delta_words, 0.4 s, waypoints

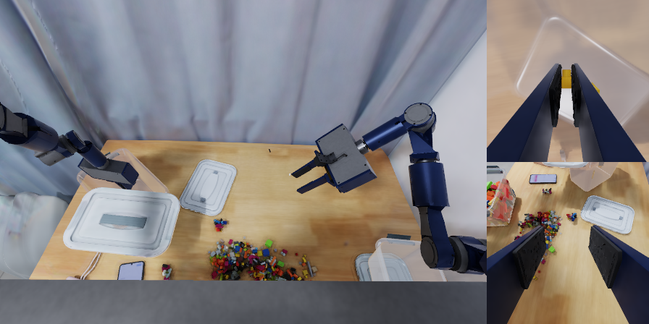R 164 536 358, -70 70 -10, -14 0 99, 45. L -430 748 473, 2 99 15, 98 0 -19, 9. Base. Camera 824, 1 78 62, 100 -1 0

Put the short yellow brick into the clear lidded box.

R right 24 away 2 tipaway 0 open 1 L right 2 down 38 tipnear 1 close 8 B500500500
